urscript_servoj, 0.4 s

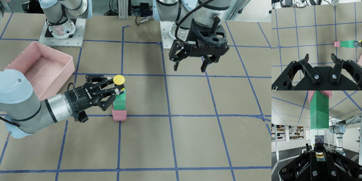R joints 90 -49 60 -23 -30 10, 552 -7 295, -50 86 -9, -87 -50 0, 29. L joints -92 -88 -96 -74 90 1, 523 227 337, 20 0 -98, -5 -100 -1, 87. Camera 865 17 797, -49 6 -87, 2 100 6
servoj([1.5753, -0.8607, 1.0474, -0.4025, -0.5313, 0.1725]) # right
rq_move(171) # right
servoj([-1.6022, -1.5339, -1.6710, -1.2984, 1.5794, 0.0215]) # left
rq_move(3) # left

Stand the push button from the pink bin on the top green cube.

servoj([1.5755, -0.8504, 1.0813, -0.4468, -0.5305, 0.1730]) # right
rq_move(254) # right
rq_move(0) # left
